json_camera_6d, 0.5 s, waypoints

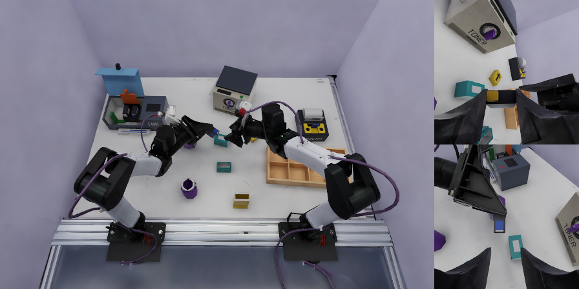R 45 -46 934, -86 -17 48, 40 -80 45, 48. L -42 -65 961, 61 -62 50, 43 -27 -86, 44. Camera 957, -1 -47 -88
{"right": {"position": [0.045, -0.046, 0.934], "rotation": [-0.304, -0.581, -0.755, 0.402, -0.797, 0.451], "gripper": 0.048}, "left": {"position": [-0.042, -0.065, 0.961], "rotation": [-0.667, -0.737, -0.107, 0.434, -0.267, -0.861], "gripper": 0.044}}

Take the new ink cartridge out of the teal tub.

{"right": {"position": [0.027, -0.048, 0.928], "rotation": [-0.258, -0.574, -0.777, 0.406, -0.794, 0.452], "gripper": 0.048}, "left": {"position": [-0.042, -0.064, 0.962], "rotation": [-0.666, -0.738, -0.106, 0.435, -0.269, -0.859], "gripper": 0.000}}
